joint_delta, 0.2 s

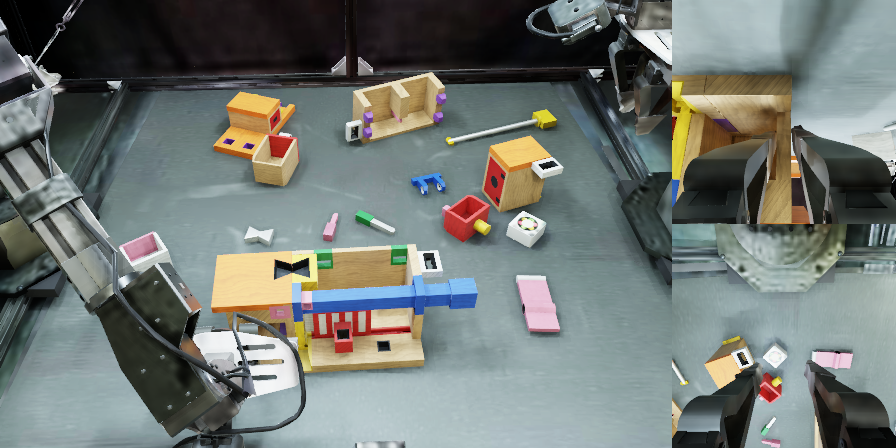R joints -1 -39 38 1 90 0, -3 -312 209, 0 0 -100, -100 0 0, 35. L joints -44 38 -3 28 92 34, -174 140 36, 72 4 -70, -5 100 1, 10. Camera -562 8 586, 72 3 -70, 1 -100 -3

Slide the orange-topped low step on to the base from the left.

R500500500500500500501 L500500500500500500514
